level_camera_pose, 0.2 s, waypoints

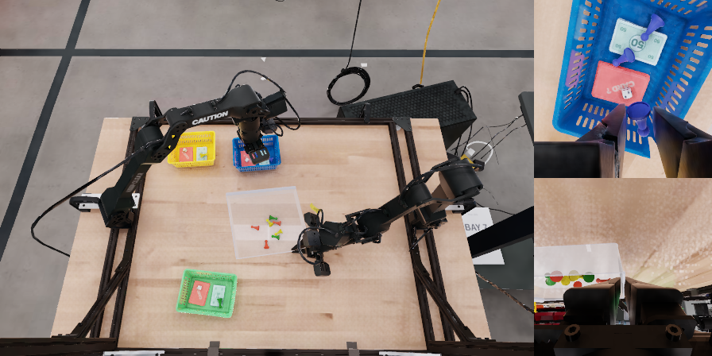R 79 1003 218, -77 63 -12, 13 -2 -99, 2. L -56 941 528, -1 100 0, 39 0 -92, 15. Camera 1036, -1 91 41, 100 1 0
R520751305423563488513498401002 L486735382499600500539500408015

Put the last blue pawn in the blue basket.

R520751305423563488513497401000 L486738382499600499539500408000
